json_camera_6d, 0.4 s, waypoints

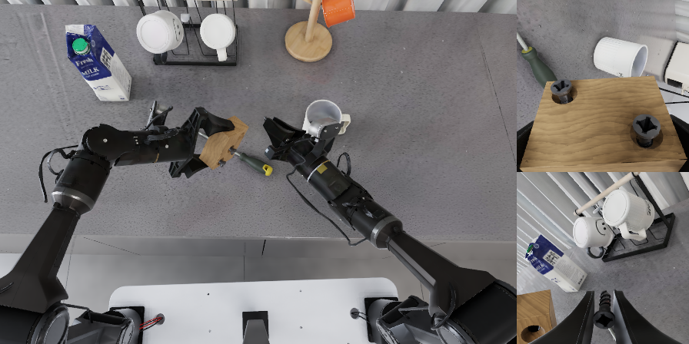R 34 -91 692, -61 -69 39, 66 -17 74, 14. L -83 -56 669, 76 -9 64, 44 -66 -61, 88. Camera 789, 1 -33 -94
{"right": {"position": [0.034, -0.091, 0.692], "rotation": [0.442, -0.706, -0.553, 0.657, -0.165, 0.735], "gripper": 0.014}, "left": {"position": [-0.083, -0.056, 0.669], "rotation": [-0.483, -0.744, 0.462, 0.436, -0.662, -0.610], "gripper": 0.088}}

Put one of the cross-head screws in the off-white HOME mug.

{"right": {"position": [0.092, -0.151, 0.740], "rotation": [0.269, -0.853, -0.446, 0.912, 0.076, 0.404], "gripper": 0.010}, "left": {"position": [-0.083, -0.056, 0.669], "rotation": [-0.483, -0.744, 0.461, 0.436, -0.661, -0.610], "gripper": 0.047}}
